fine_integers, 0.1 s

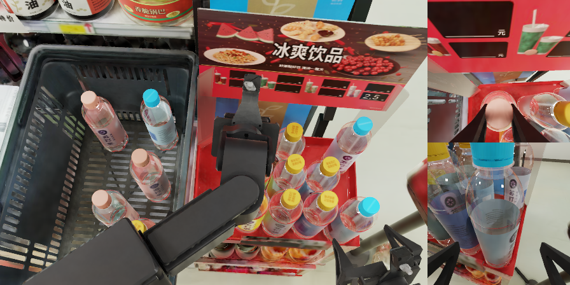R 378 -226 111, 94 1 -34, 1 -100 -1, 99. L 607 -62 210, 64 -24 -73, -36 -93 0, 28. Camera 309 70 870, 39 -10 -92, -24 -97 0
37778,-22619,11090,-25607,4,-17986,9905,60651,-6180,21034,27589,-5125,10868,2772

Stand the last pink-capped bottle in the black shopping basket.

37776,-22617,11104,-25604,4,-17990,9888,61074,-5849,22779,27334,-5042,11231,0
